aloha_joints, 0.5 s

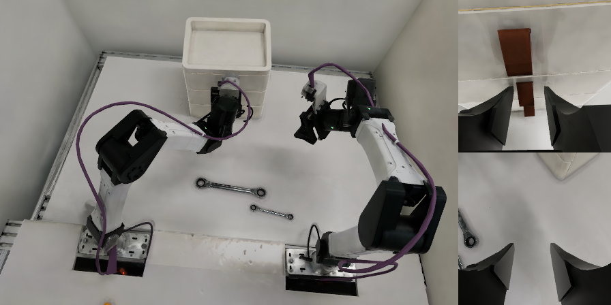R joints -4 86 67 -39 -43 -46, 351 -219 188, 40 66 -63, 84 -54 -3, 49. L joints -43 121 71 36 -41 -9, 479 15 142, 98 0 -18, 0 -100 0, 39. Camera -123 -25 896, 46 2 -89, 8 -100 2
[-0.743, 2.111, 1.233, 0.634, -0.722, -0.155, 0.43, -0.072, 1.499, 1.162, -0.685, -0.746, -0.798, 0.54]

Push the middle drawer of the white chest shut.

[-0.772, 2.027, 1.065, 0.714, -0.759, -0.160, 0.46, 0.245, 1.199, 0.631, -0.276, -0.793, -0.751, 0.53]
